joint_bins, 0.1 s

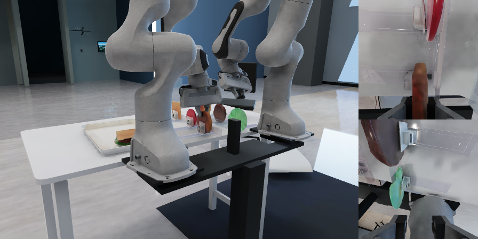R joints 5 -14 -5 -169 10 115 34, 175 -272 141, -63 16 -76, 1 -98 -21, 29. L joints -25 9 -35 -155 -18 153 5, 160 -32 89, -28 1 -96, -5 -100 0, 12. Camera -683 689 349, 79 -56 -25, -58 -82 0

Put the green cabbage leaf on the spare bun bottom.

128 128 128 128 128 128 128 99 129 114 126 128 120 115 132 40
